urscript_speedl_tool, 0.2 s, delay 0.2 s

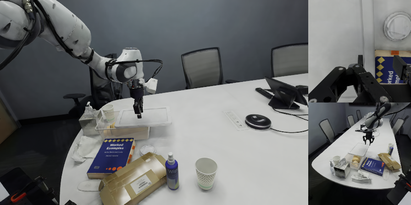R -126 459 758, -2 100 3, -9 3 -100, 52. Camera 658, -5 46 88, 99 11 0

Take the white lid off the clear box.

speedl(in_tool([0.000, -0.001, -0.004, 0.00, 0.02, 0.01]), a=5)
rq_move(106)
